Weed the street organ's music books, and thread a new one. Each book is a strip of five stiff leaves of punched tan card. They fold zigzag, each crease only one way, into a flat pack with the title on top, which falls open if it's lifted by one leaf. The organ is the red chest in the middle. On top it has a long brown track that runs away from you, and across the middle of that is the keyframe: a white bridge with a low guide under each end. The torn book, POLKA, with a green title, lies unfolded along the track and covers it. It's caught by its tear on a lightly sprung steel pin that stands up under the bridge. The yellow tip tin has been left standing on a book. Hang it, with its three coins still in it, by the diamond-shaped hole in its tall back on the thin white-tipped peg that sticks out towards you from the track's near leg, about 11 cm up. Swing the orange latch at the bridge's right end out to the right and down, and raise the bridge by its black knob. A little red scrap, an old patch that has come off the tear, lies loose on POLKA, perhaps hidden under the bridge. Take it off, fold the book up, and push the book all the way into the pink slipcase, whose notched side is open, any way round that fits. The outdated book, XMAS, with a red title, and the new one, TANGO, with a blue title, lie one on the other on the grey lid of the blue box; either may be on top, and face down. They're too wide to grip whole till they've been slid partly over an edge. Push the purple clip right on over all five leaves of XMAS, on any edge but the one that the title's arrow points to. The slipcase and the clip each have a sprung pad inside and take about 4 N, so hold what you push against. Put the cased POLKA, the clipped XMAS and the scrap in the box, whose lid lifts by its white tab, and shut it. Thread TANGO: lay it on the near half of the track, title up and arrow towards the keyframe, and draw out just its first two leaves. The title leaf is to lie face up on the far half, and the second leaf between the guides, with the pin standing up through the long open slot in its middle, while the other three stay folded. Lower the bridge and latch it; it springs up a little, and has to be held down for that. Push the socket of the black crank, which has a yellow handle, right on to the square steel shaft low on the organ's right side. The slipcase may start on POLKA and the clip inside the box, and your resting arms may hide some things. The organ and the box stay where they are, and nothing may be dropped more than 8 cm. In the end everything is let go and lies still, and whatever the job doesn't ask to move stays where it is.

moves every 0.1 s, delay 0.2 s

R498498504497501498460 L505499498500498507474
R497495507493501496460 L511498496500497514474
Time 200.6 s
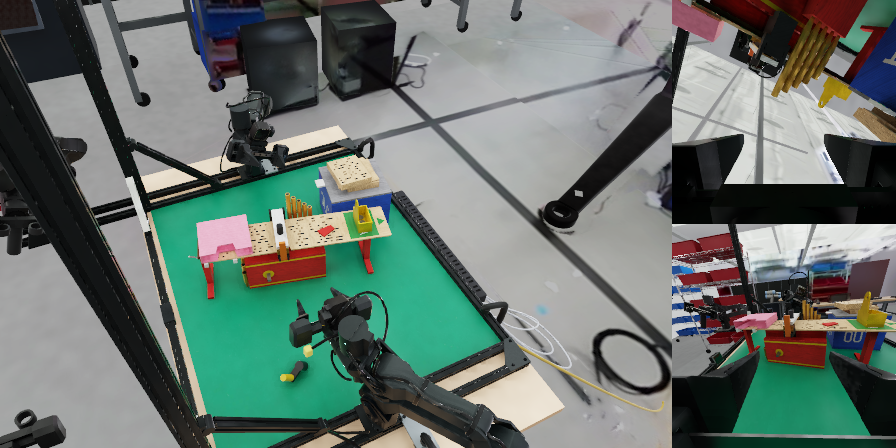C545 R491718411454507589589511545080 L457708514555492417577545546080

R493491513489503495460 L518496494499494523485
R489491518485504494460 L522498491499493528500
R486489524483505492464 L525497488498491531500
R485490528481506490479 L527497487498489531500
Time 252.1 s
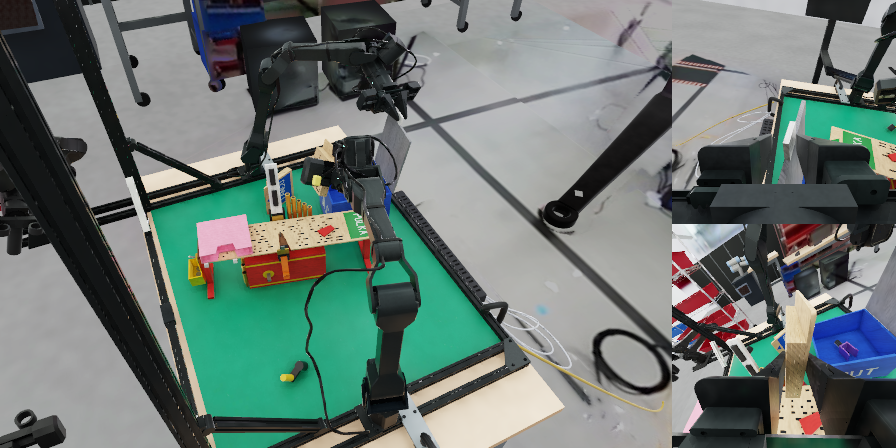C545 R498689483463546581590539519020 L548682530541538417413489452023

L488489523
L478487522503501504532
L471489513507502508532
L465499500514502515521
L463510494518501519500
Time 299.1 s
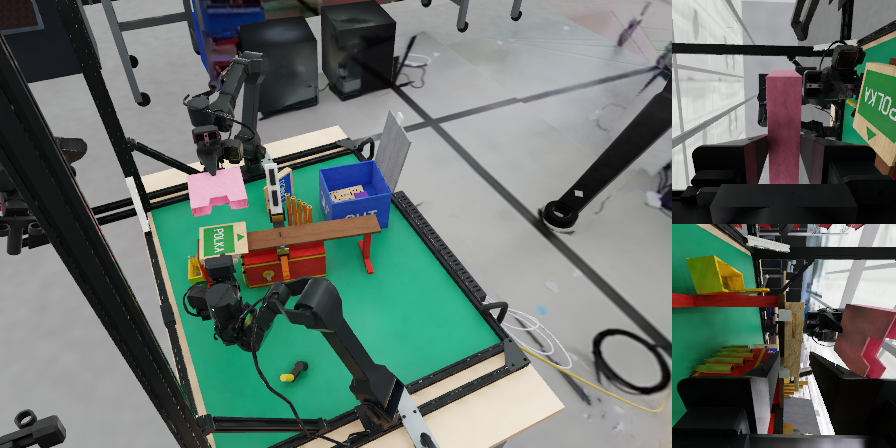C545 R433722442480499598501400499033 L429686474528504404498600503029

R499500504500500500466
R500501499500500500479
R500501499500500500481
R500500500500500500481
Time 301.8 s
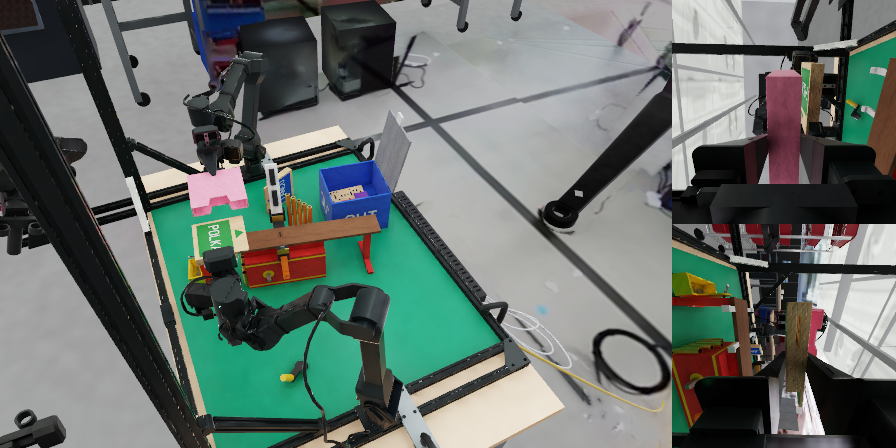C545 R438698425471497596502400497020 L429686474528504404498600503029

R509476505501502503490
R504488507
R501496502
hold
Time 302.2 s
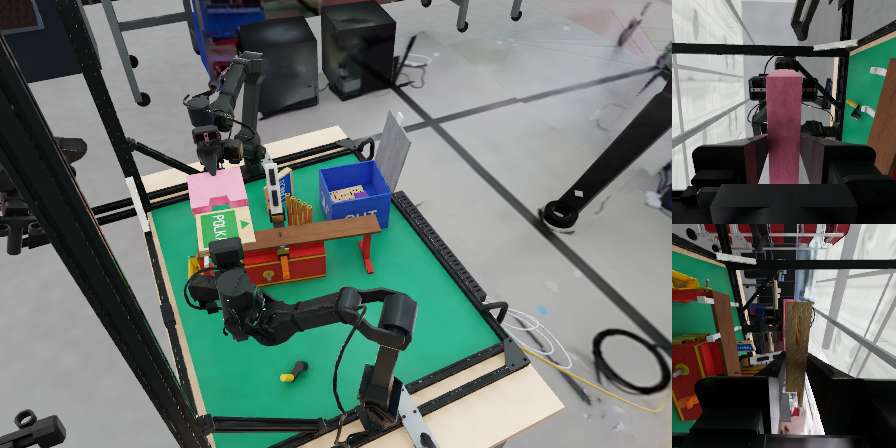C545 R443687424473495596504400496020 L429686474528504404498600503029

hold
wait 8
R498502503500499500490
R496506505500498500490
R496503507
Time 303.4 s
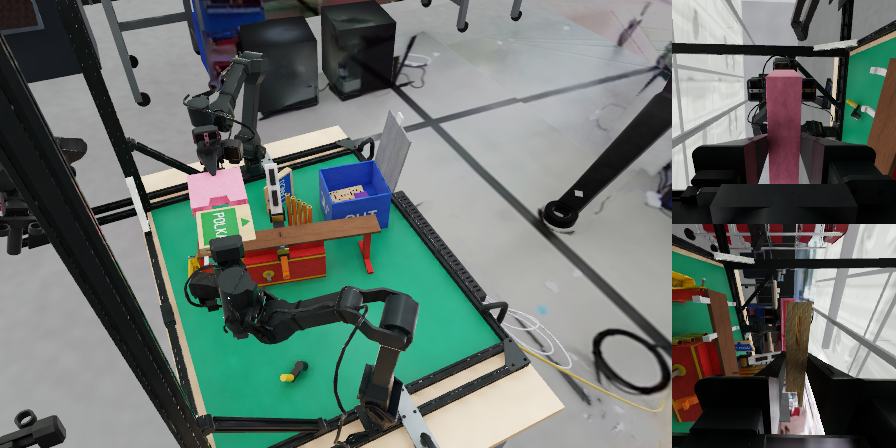C545 R443686424473495596505400496020 L429686474528504404498600503029

R497501508
R497499508
R498500507
R498500506
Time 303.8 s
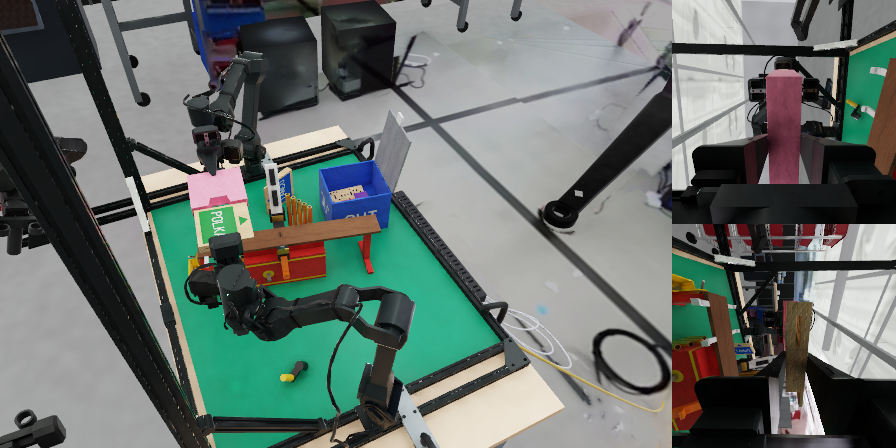C545 R442687427472495596505400496020 L429686474528504404498600503029

R498500506
R498499506
R498499506
R499500503
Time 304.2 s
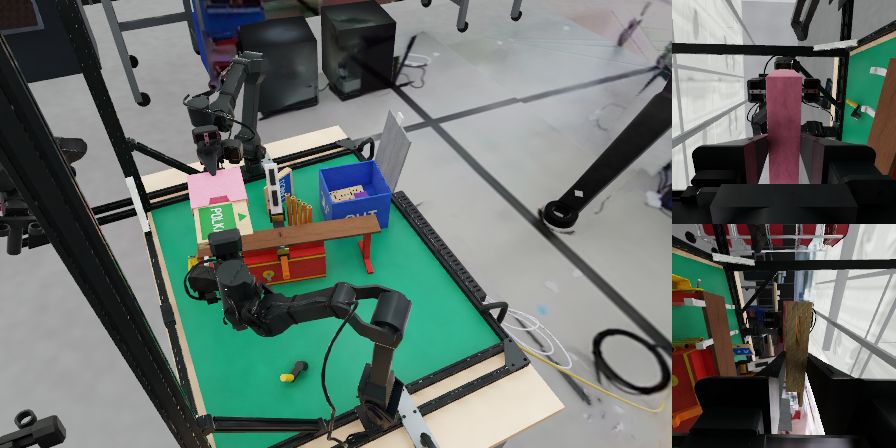C545 R441687429472495596505400496020 L429686474528504404498600503029

hold
hold
hold
R498499508
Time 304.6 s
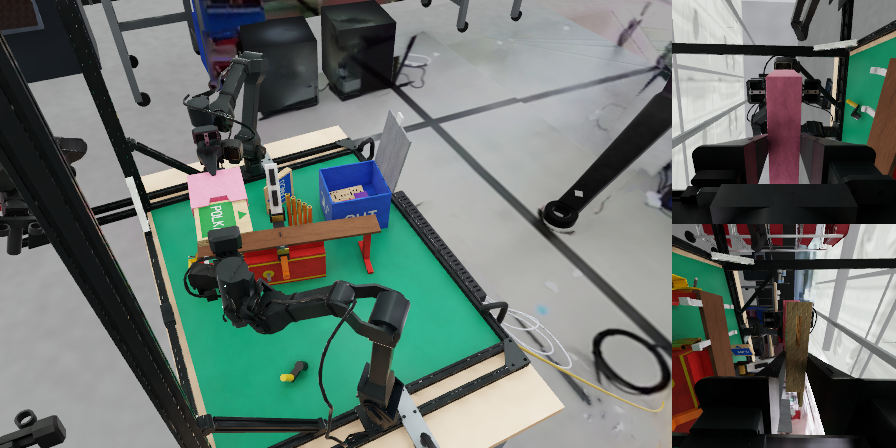C545 R441687431472495596505400496020 L429686474528504404498600503029

R496499516
R494499520
R494498519501500500490
R494499519
R494500519
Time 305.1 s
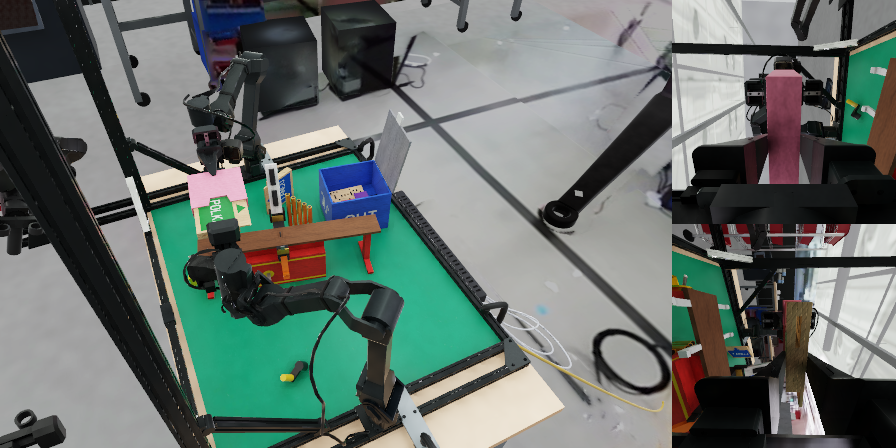C545 R439687436472495596505400496020 L429686474529504404498600503029

R494499519
R494499519
R494499519
R494499519
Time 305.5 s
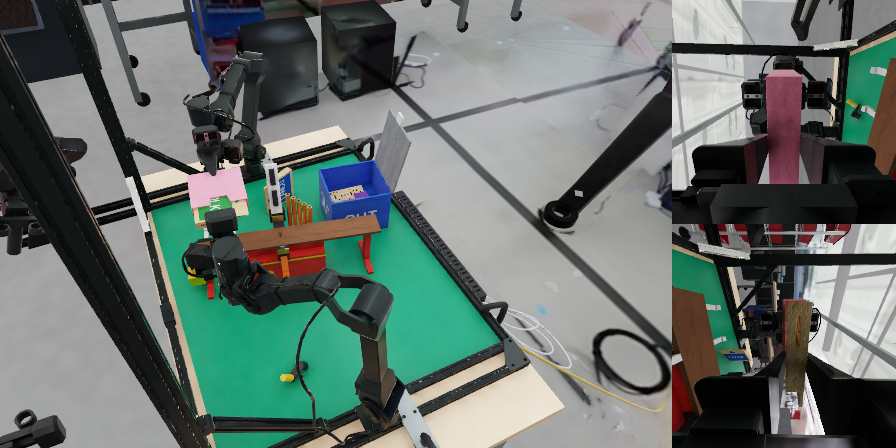C545 R436687444472494596505400496020 L429686474529504404498600503029

R494499518
R495499518
R497499513
R498499508
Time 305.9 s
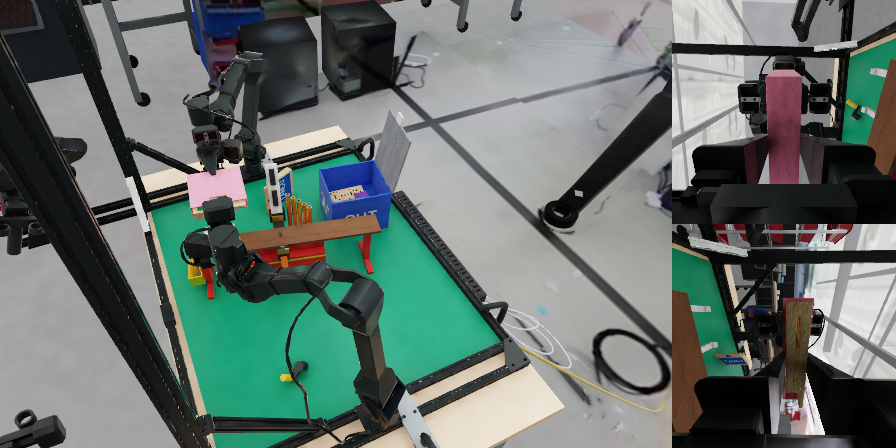C545 R434686451472495596505400496020 L429686474528503404497600503029

R498500505
R499500505
R499500503
R500500502
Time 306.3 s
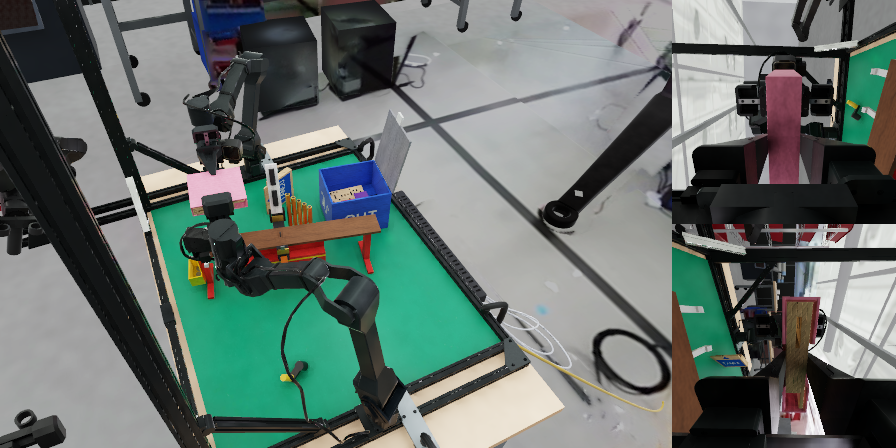C545 R433686454472495596505400496020 L429686474528503404497600503029

R501500502
R501500502
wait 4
R501500502501500500515
R501500502501500500515
R501501502500501499512
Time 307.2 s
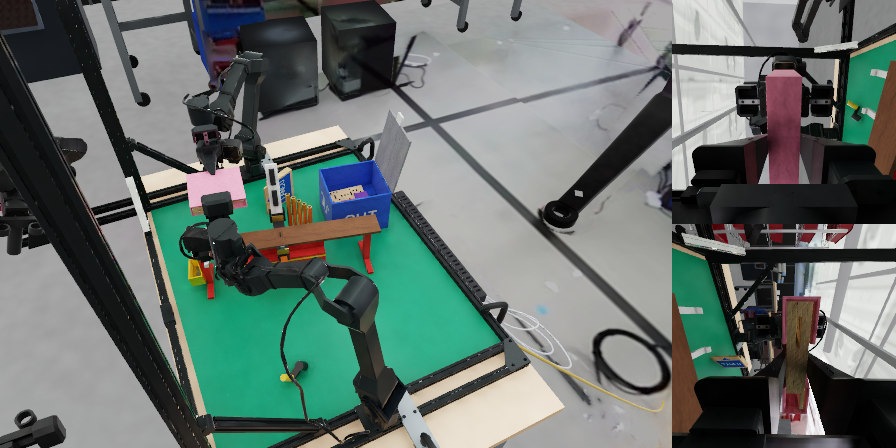C545 R433686455471495596505400496020 L429686474528503404497600503029

R500502501
R501502501
hold
R500502501
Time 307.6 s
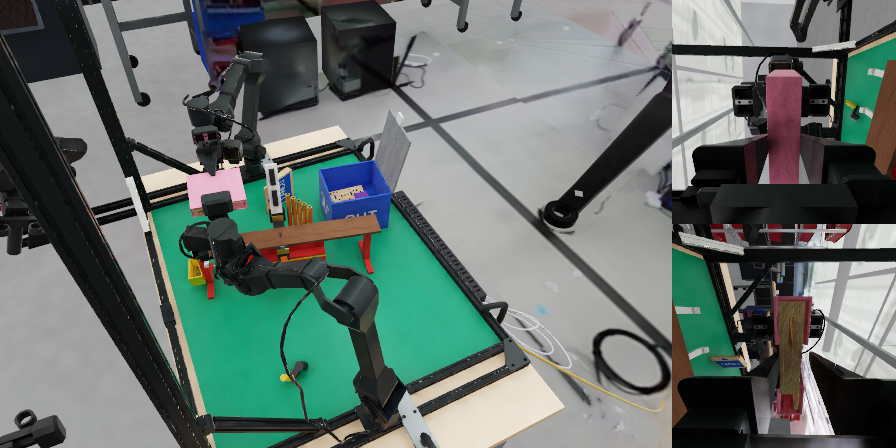C545 R433686455472494596505400495033 L429686474528504404497600504029

R503503491
R507504481
R507505476 L508493506502497501490
R507502477 L515488513504494501490
R505502488 L532484518508488503490
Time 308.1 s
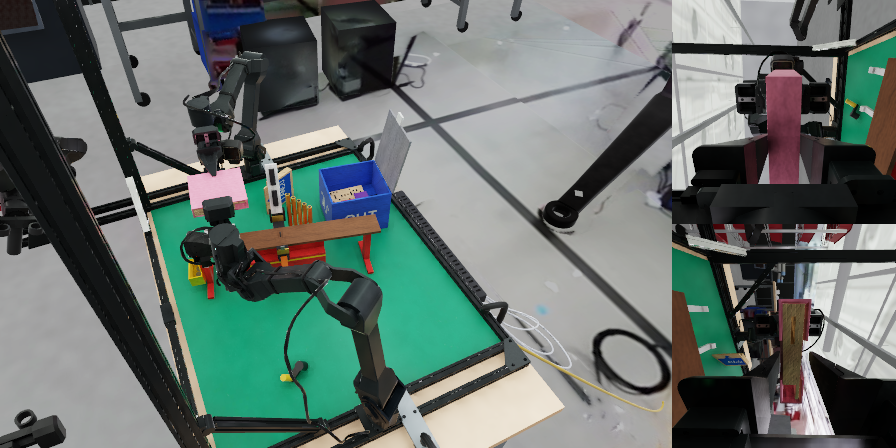C545 R434686450472494596505400496033 L430686474529505404498600504029

R502502496 L544483520511483504490
L555485518512478506490
L559490516512476507490
L560497517511474509490
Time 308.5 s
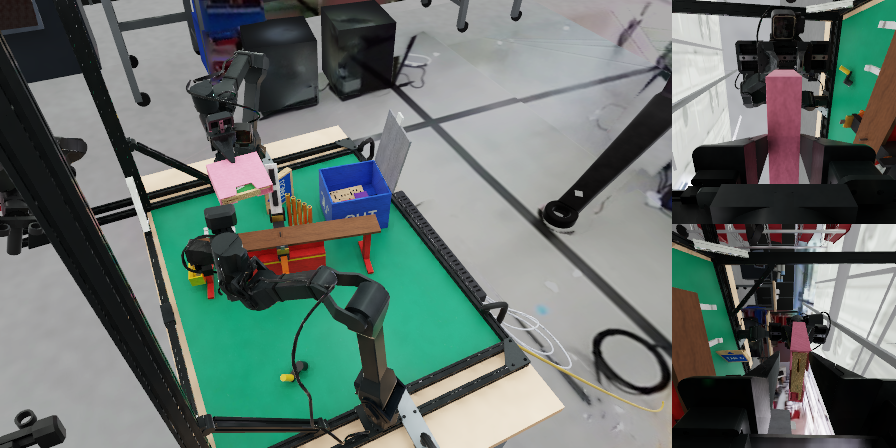C545 R436687446472494596505400495033 L444680481546517413491599515029

L559502521510472510490
L557508526509470510490
L555512529508469510490
L551517533508469508490
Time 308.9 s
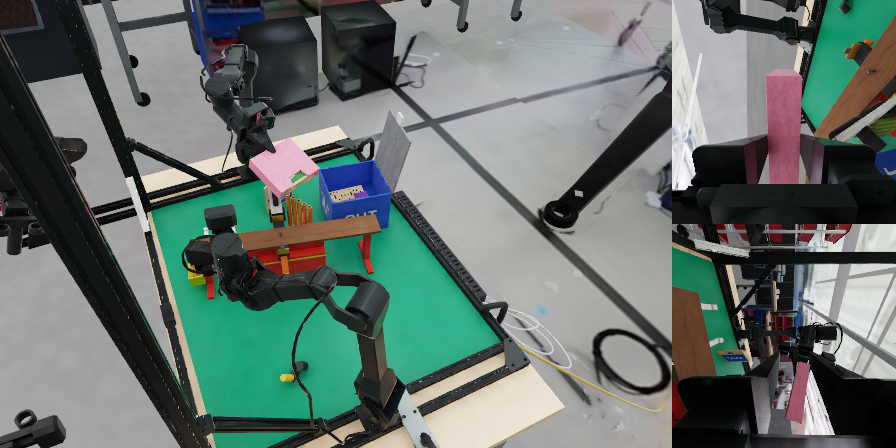C545 R436687446472494596505400495033 L467679488571536439472593523029

L548520536508470507490
L545523539509471506490
L542523541509472506490
L540529537506473506490
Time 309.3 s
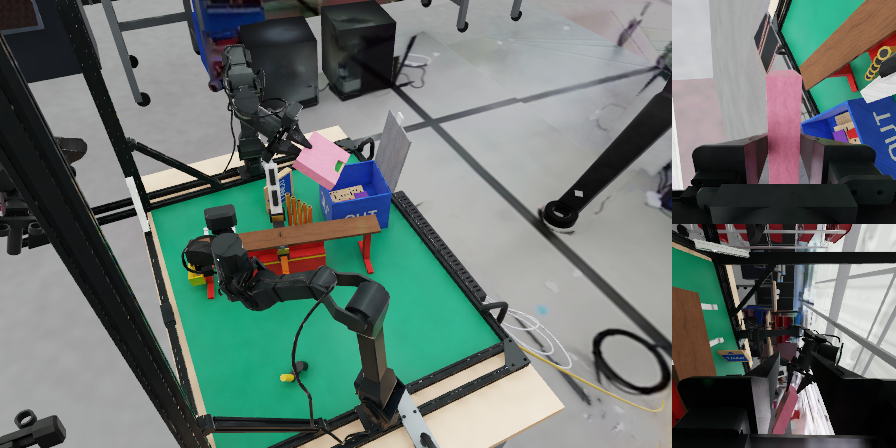C545 R436687446472494596505400495033 L488685502584549478454587517029

L539534533503474507490
L535543520497479507490
L531549510492483507490
L524545504492488505490
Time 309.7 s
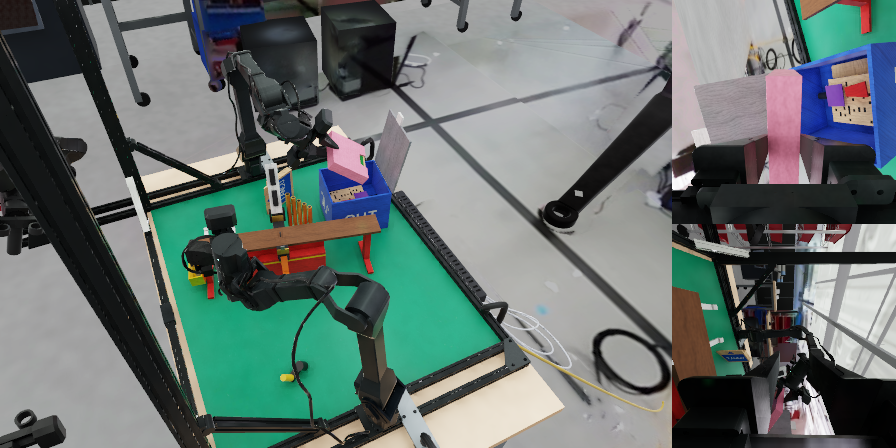C545 R436687446472494596505400495033 L504698516581557513442582503029

L519538502493491504490
L512531501496496502490
L508529501
L504522501
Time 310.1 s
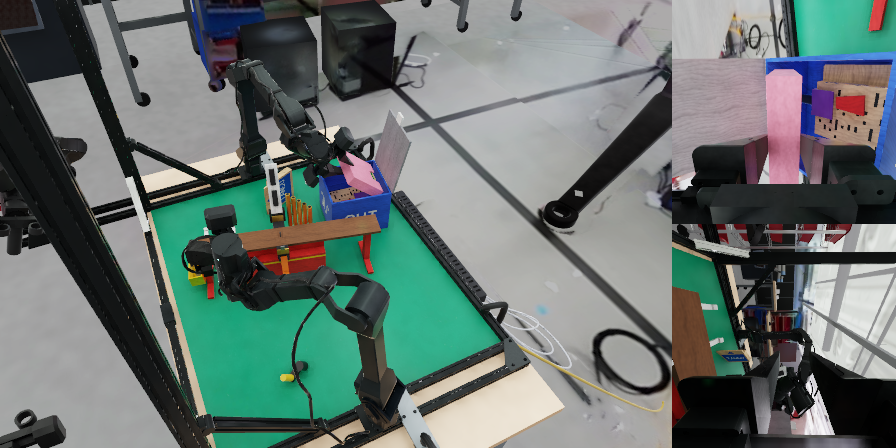C545 R436687446472494596505400495033 L513715518574564520438577485029

L504516501
L502508501501500500523
L500503500501500500523
L499500500500500500520
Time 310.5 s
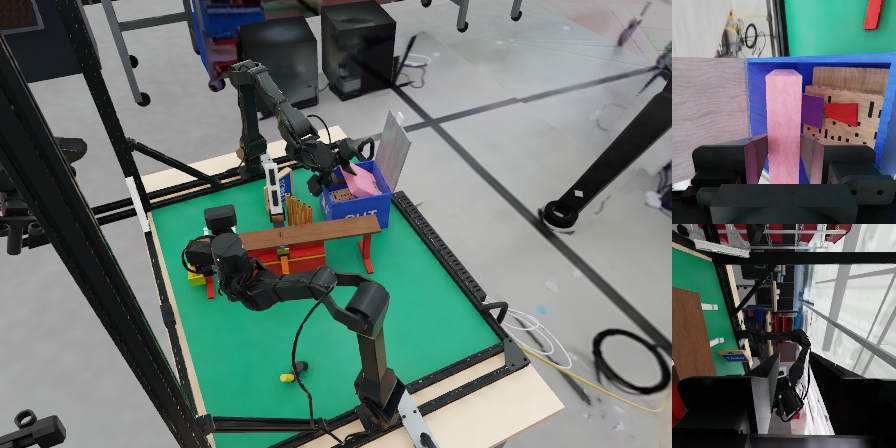C545 R436687446472494596505400495033 L515723519574565519438576484029

L500500500
hold
hold
hold
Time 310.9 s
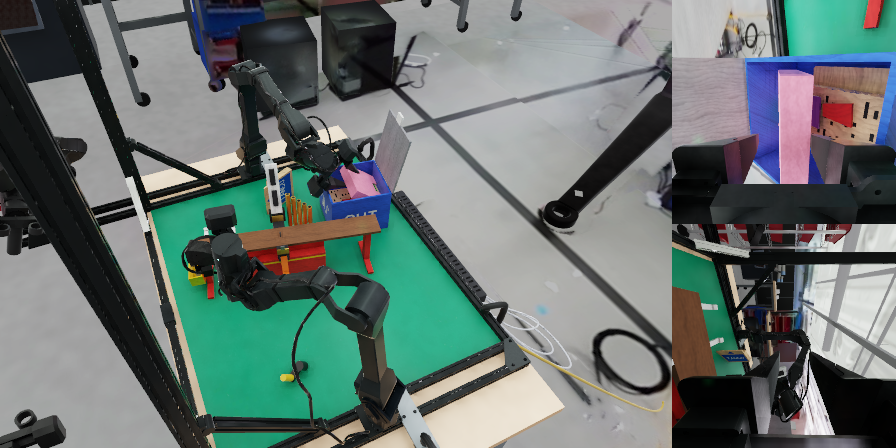C545 R436687446472494596505400495033 L515723518574564520438577484051

L496498499
L493495498
L492493498
L492492498
L491492498
L491493498
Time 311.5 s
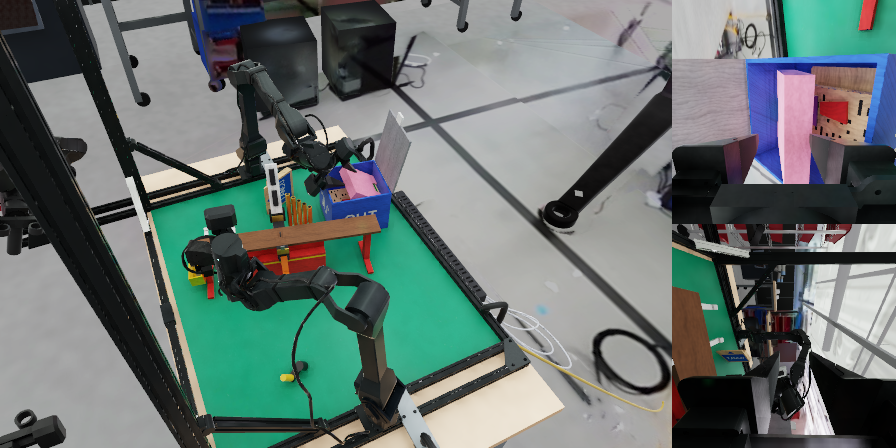C545 R436687446472494596505400495033 L513721518574564520437577485051

L488490497
L485487496
L490491498
L497498500
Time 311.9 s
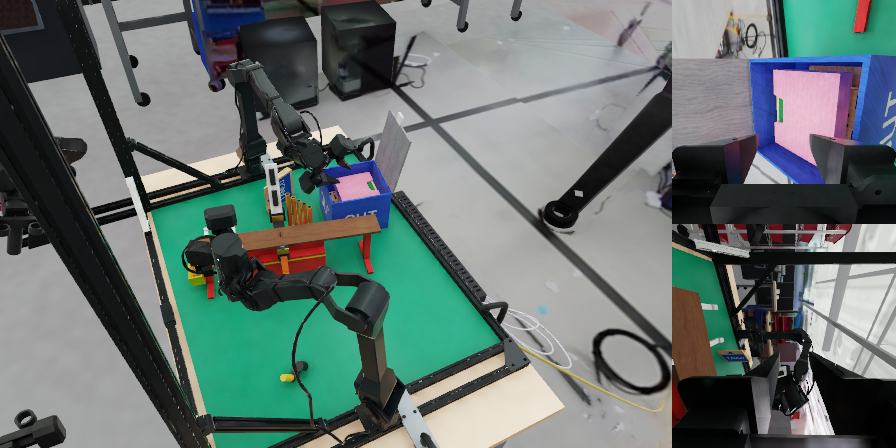C545 R436687446472494596505400495033 L509717517574564520438577485051

hold
hold
hold
hold
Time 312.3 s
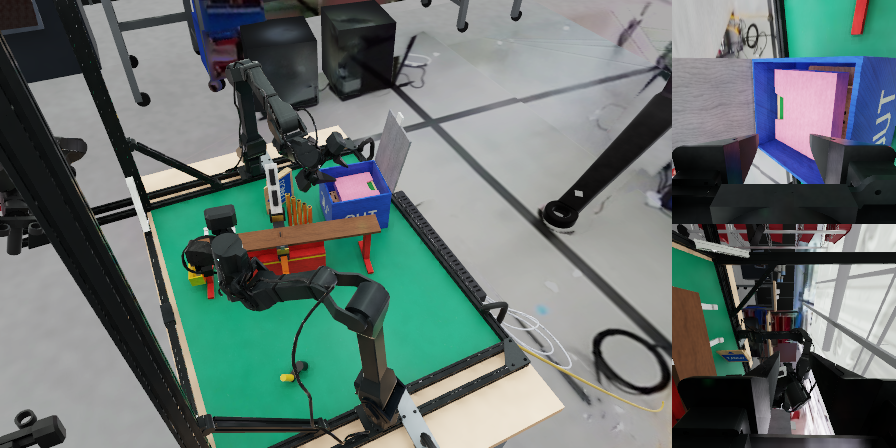C545 R436687446472494596505400495033 L507716516574564520438577484051

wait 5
L507490504492498502492
L514480506484497503492
L524464511474496505495
L529456514468496506500
L533451517464498507500
L533452517464501507500
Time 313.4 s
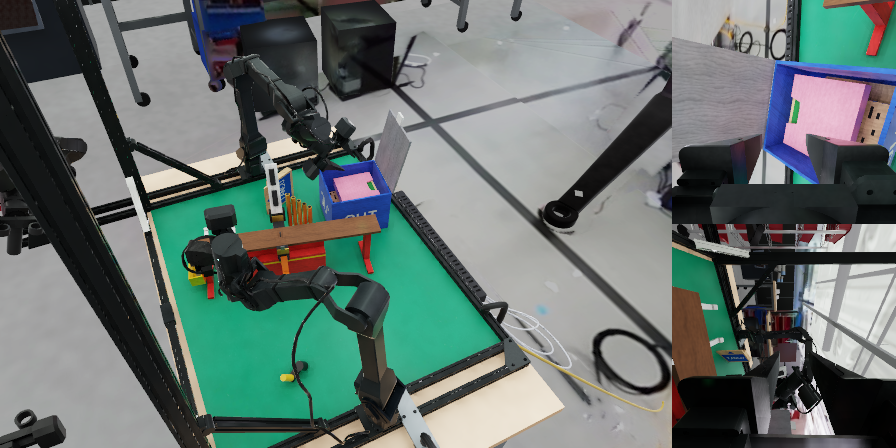C545 R436687446472494596505400495033 L514707520570571506435566462043

L532452518466505506500
L531454517467508506500
L529460517468511504500
L527465517468512503500
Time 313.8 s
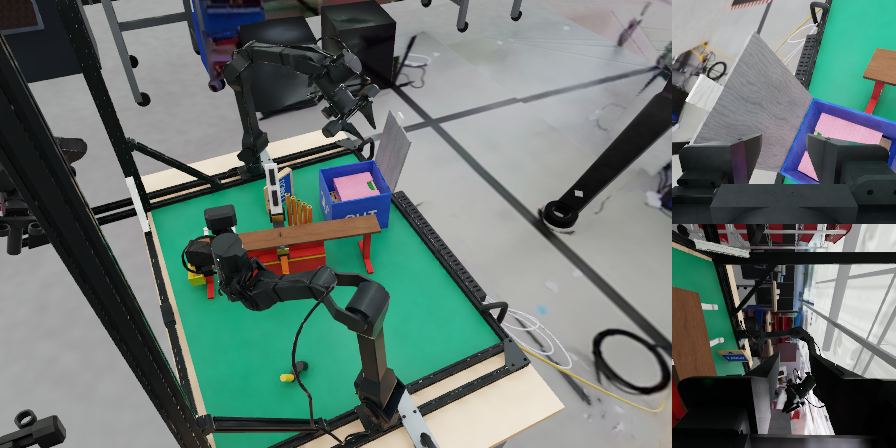C545 R436687446472494596505400495033 L528689528562572469429534438043

L526478515469514503500
L526487513470515503500
L520496510477513502500
L515499508483510502500
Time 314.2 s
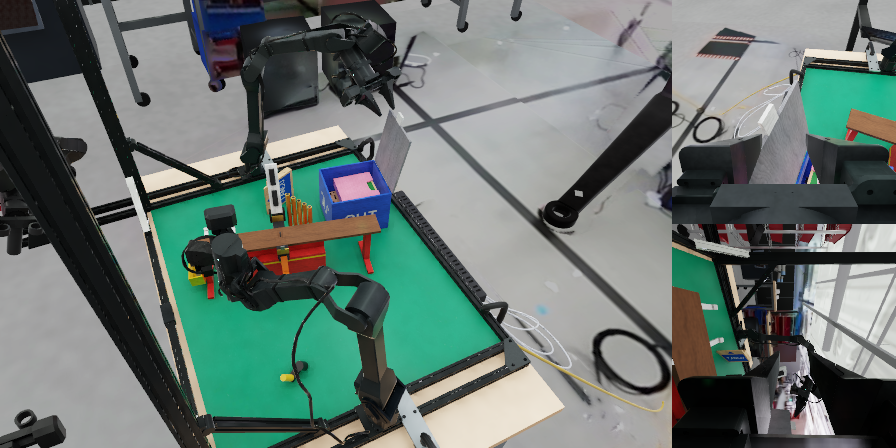C545 R436687446472494596505400495033 L540678535550553432419502442043

L508500504491506501500
L502499501497502500500
hold
hold
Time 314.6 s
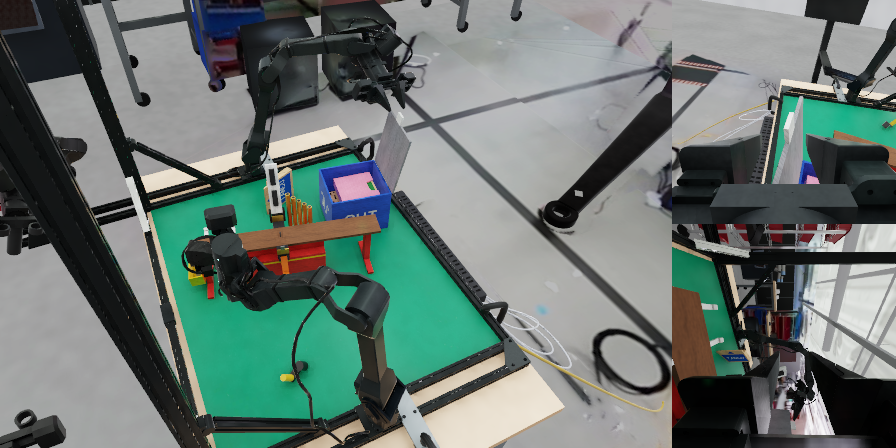C545 R436687446472494596505400495033 L545678537540538417413488452043

hold
hold
L504503492
L508507484
L510509480
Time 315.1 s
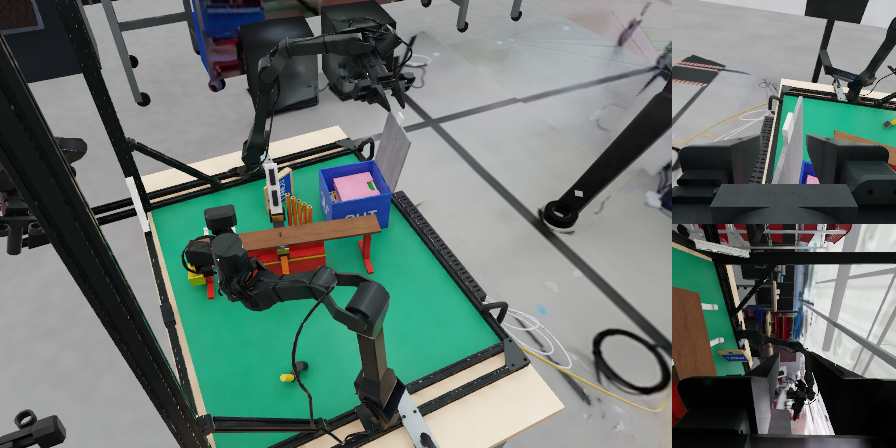C545 R436687446472494596505400495033 L545678537541538417413489452043

L509508483
L505505491
L502502498
L492499498500505496494
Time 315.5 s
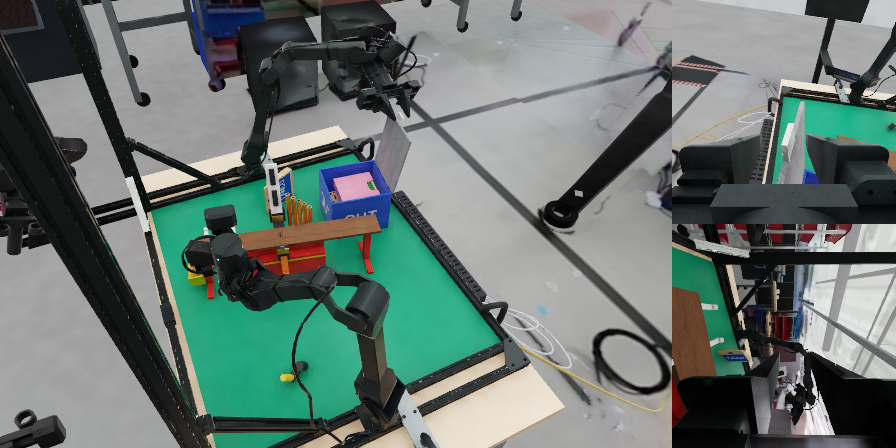C545 R436687446472494596505400495033 L548681530541538417413489452043

L483496495500509492494
L473497492501513489488
L468498491503515487488
L462502489505513483488
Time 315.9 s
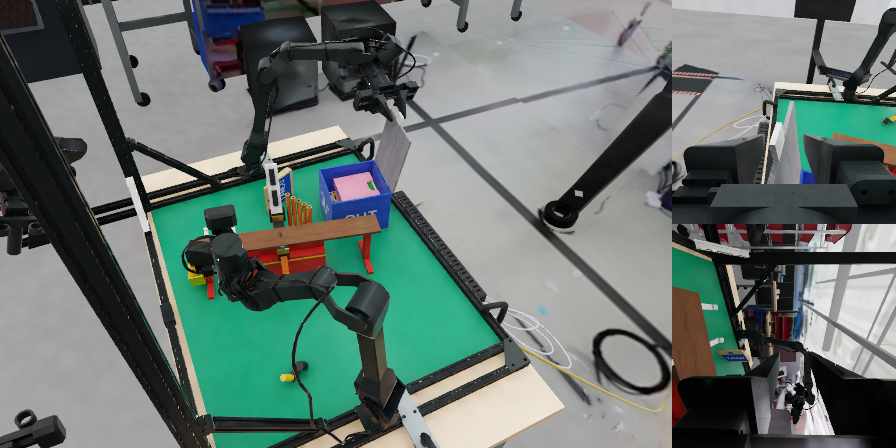C545 R436687446472494596505400495033 L545681529537536414409495459036

L458504488506510479493
L458509488507505476500
L458512489507501474500
L459517490507499472500
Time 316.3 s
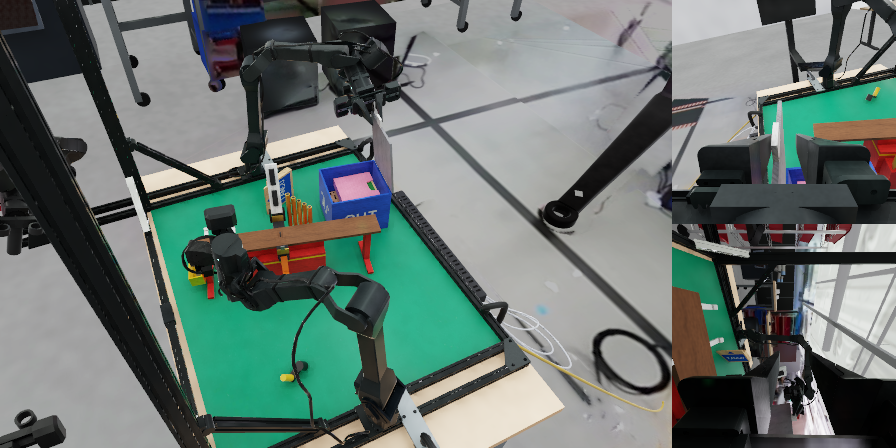C545 R436687446472494596505400495033 L529681524531534411405521475023

L458522489507500471500
L460528490508500470500
L463531490508500469500
L467537491510502472500
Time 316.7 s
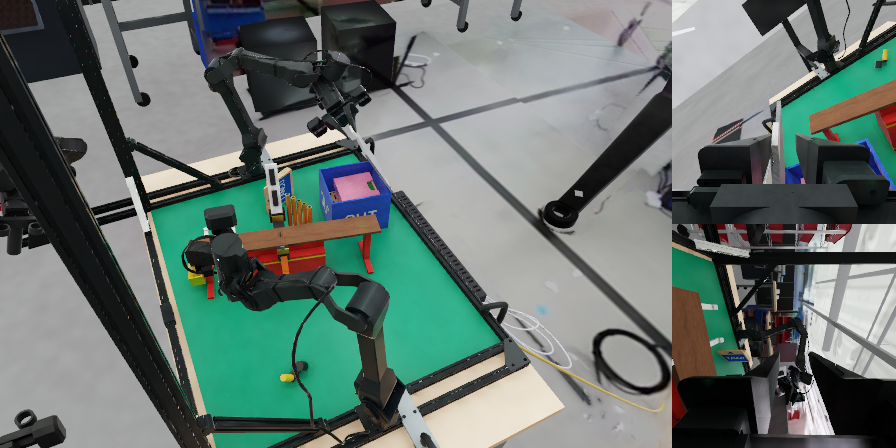C545 R436687446472494596505400495033 L512688520543528414421559480022

L470540492512504475500
L474543494518507480500
L477545495524508483500
L483540497523511486500
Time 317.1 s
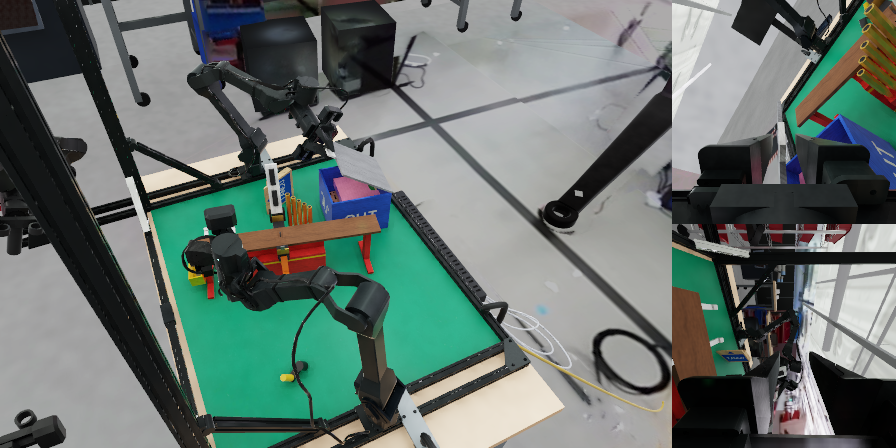C545 R436687446472494596505400495033 L499702516548524416448585495022

L489535499519512489500
L494529499515512491500
L496526499513510492500
L498522500512508493500
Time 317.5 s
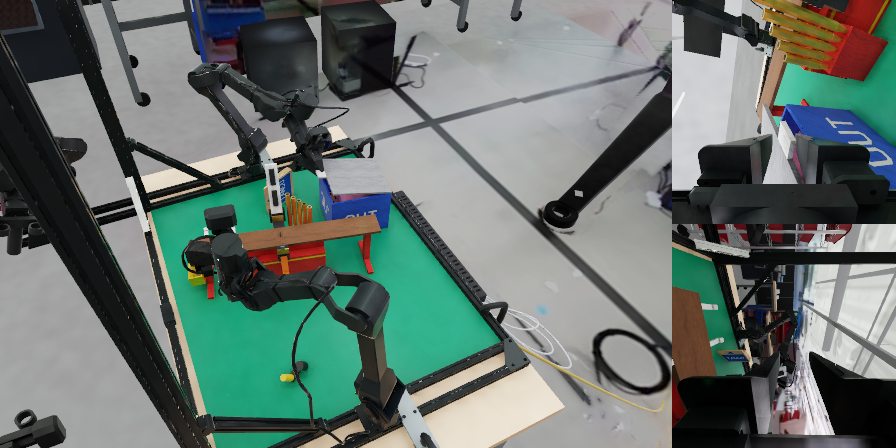C545 R436687446472494596505400495033 L492717515541540418466590527022

L498520500512507493500
L499511500507504496500
L500504500502502499500
hold
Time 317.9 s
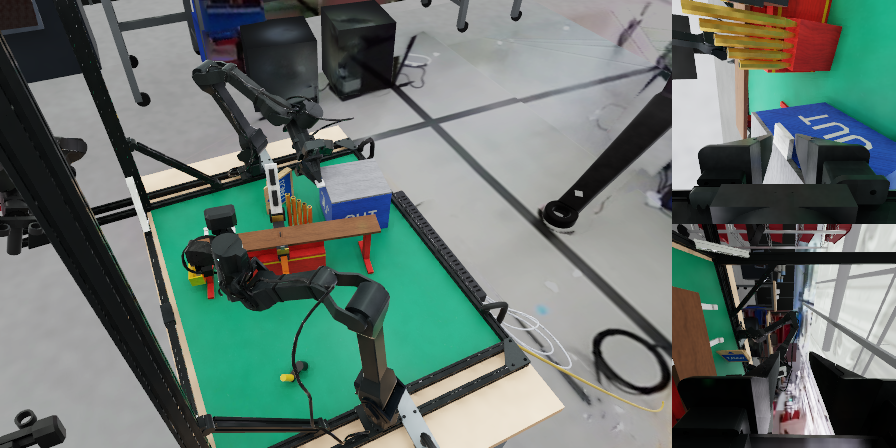C545 R436687446472494596505400495033 L491725515536550421480587545022

hold
hold
hold
L496494510
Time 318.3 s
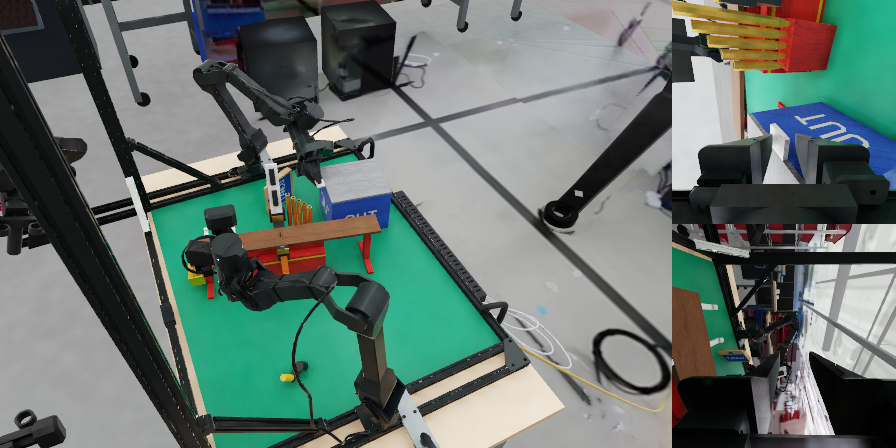C545 R436687446472494596505400495033 L491726515536550421480587546022

L491487520
L485491526502501506500
L482499527503503511500
L480510526504504521515
L480518525504504527515
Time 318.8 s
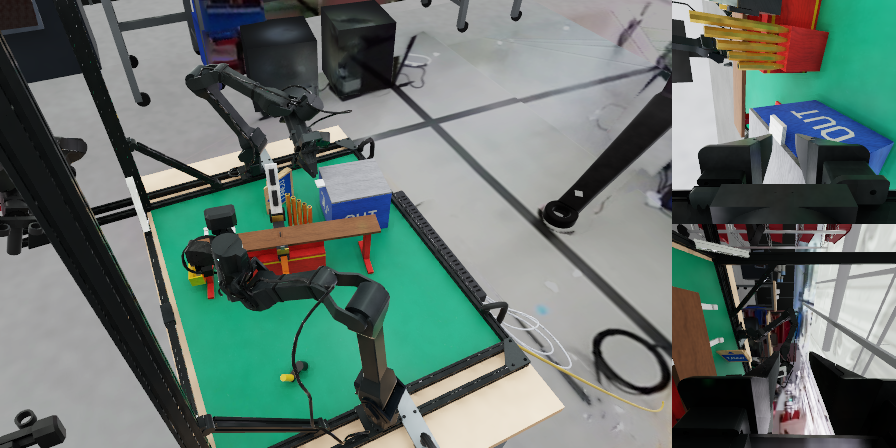C545 R436687446472494596505400495033 L487723522532553422476585547022

L485520523505503531509
L490521522505503533500
L493520521505503534500
L493519521505502534500
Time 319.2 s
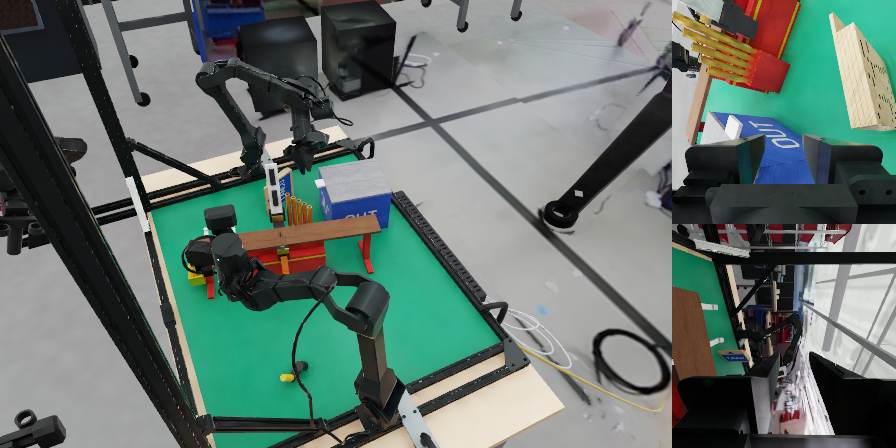C545 R436687446472494596505400495033 L481729532506565424449567554037

L490518522505503533500
L488516522505504533500
L484514518504504532500
L480513513503505530500
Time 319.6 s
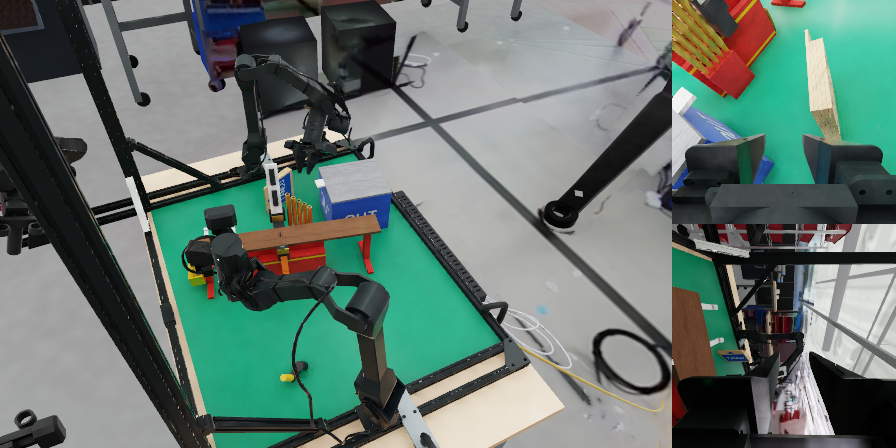C545 R436687446472494596505400495033 L478738541472565429427534560037

L482510508502504523500
L486507505502503517500
L493504502501501508500
L497502500
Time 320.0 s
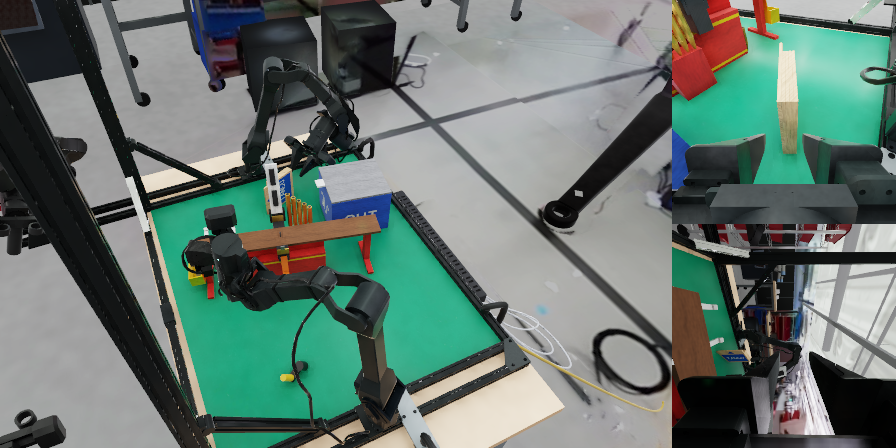C545 R436687446472494596505400495033 L471743545446552434424504565037

L499500500
hold
hold
hold
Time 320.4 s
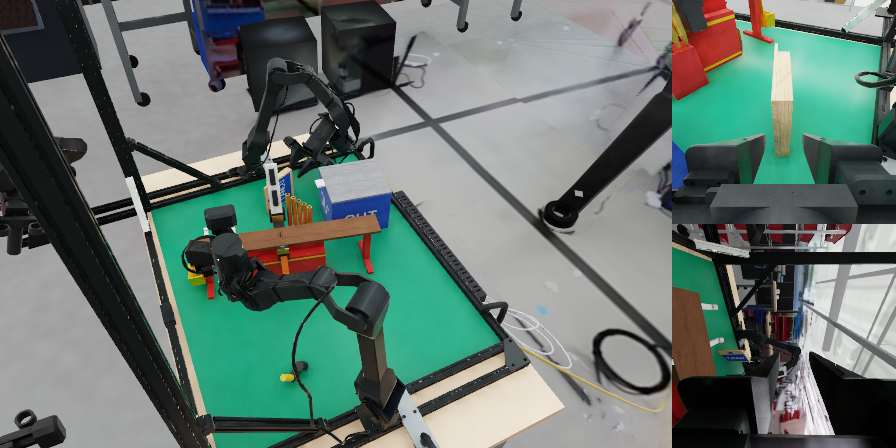C545 R436687446472494596505400495033 L470744546443550435424500565037

L494506492
L488512485
L486513483
L487511485
L492506492500500501464
L498502497500500501464
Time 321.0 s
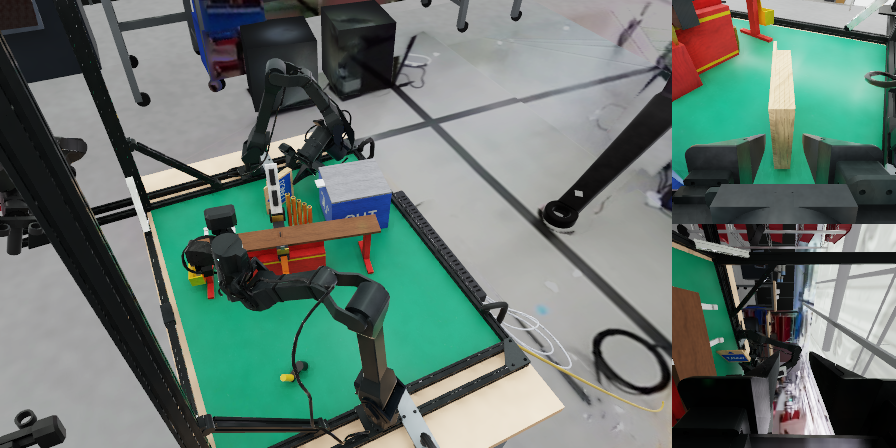C545 R436687446472494596505400495033 L466748541443550435425500566037

L501500500500500500478
L500500500500500500482
L500500500500500500482
L500500500500500500482
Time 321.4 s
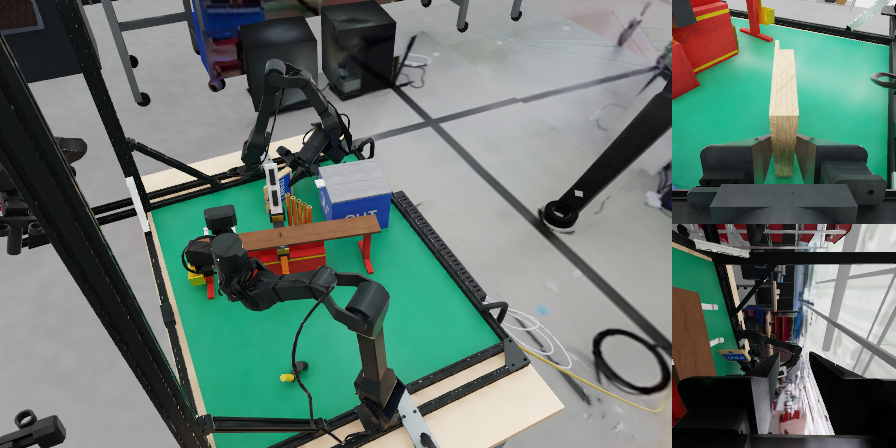C545 R436687446472494596505400495033 L464749539443550435424499565020

L500491500
L499481500
L500478500
L500479500
L500488500
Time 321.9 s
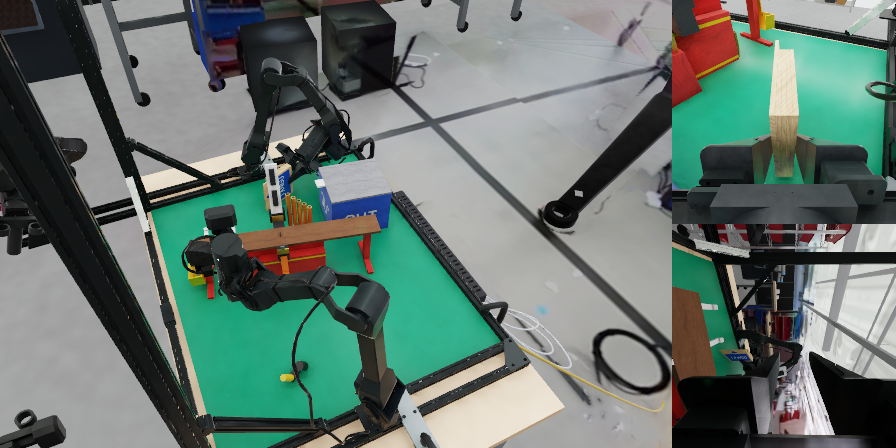C545 R436687446472494596505400495033 L464744539443550435424499565020

L500496500
hold
hold
hold
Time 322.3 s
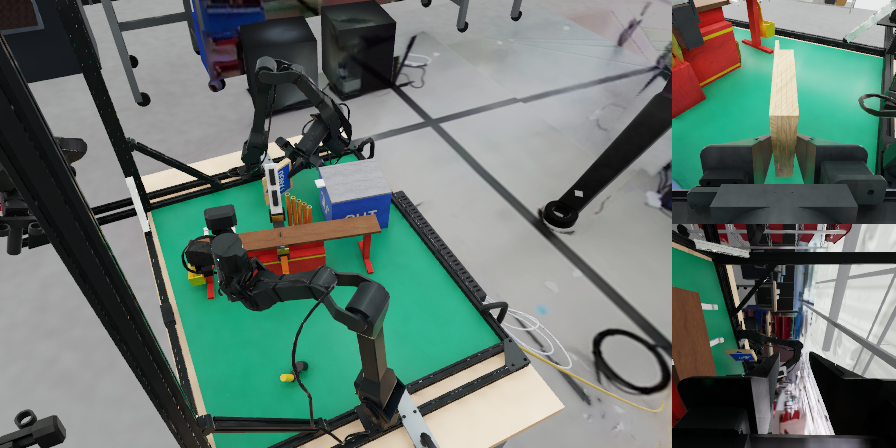C545 R436687446472494596505400495033 L464740539443550435424499565020

R511498508500505504500 L507492500504495498490
R522497516500510507500 L515485500509489496490
R538496526501518511500 L522474491515485493490
R546496531501522514500 L525465481519484492490
R552495533503524516500 L521457470518488486490
R553496533504524517500 L516454464516492482490
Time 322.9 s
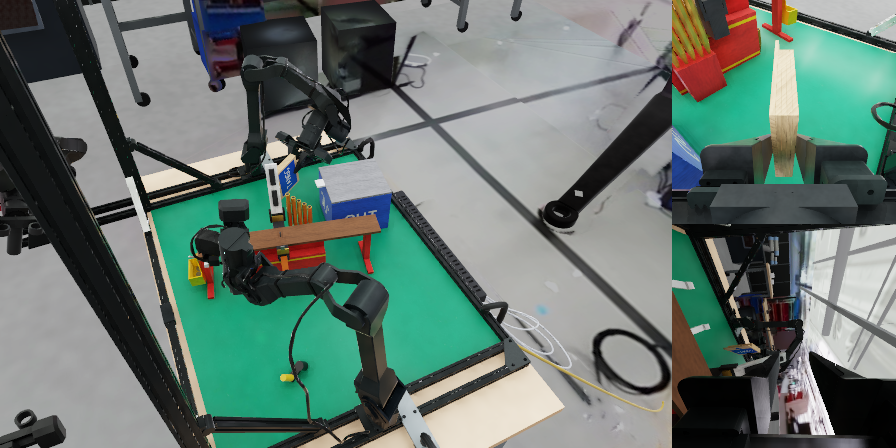C545 R446686453490491599514401493033 L471733537457564436416497554020

R552497530505523516500 L514452465513492475490
R550497528505522515500 L513450468510490470490
R539498521504517512500 L513452471507488468490
R529498516503513509500 L513456472505488467490
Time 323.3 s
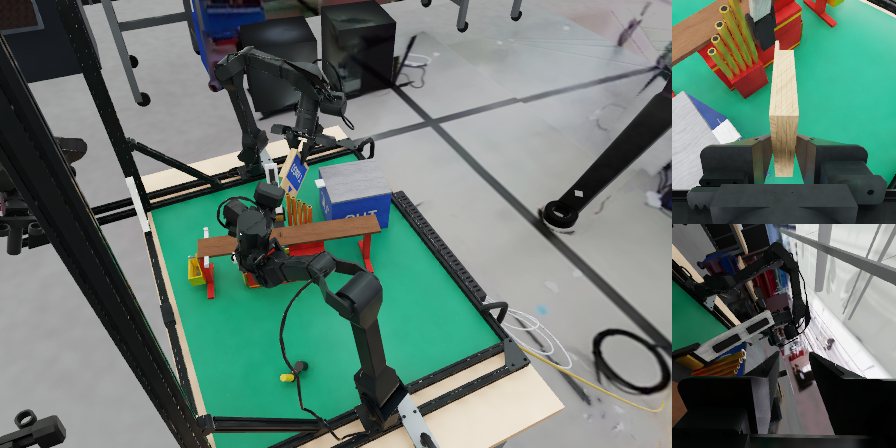C545 R468684466525487596531407479033 L477714524486584448410511542020

R514499508502506504500 L513462472503490467490
R504500503 L513465472503491466490
L514468470502491466490
L515469468501492465490
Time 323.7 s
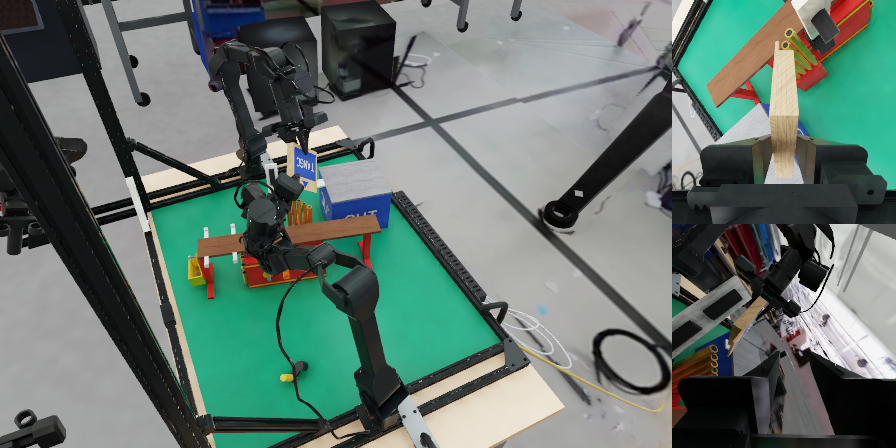C545 R478683471541487590537412470033 L482697512532584456419548532020

L513472468502493467490
L511476470504493469490
L506481478503494476490
L503486484503495482490
